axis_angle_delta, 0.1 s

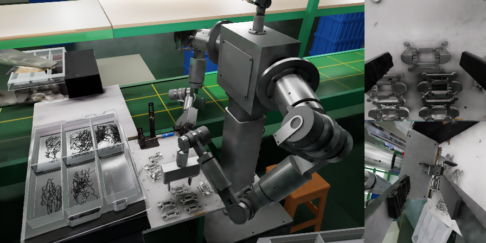R 285 50 196, 44 79 -44, 19 -56 -81, 40. L 327 129 41, 0 -20 -98, -100 1 0, 94. Camera 608 947 985, -28 -78 -56, -94 34 0

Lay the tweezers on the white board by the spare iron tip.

right position: 0.0 0.0 0.0
left position: 0.0 0.9 3.4; rotation: -0.85 -0.24 0.47 0.2; gripper: 9.3
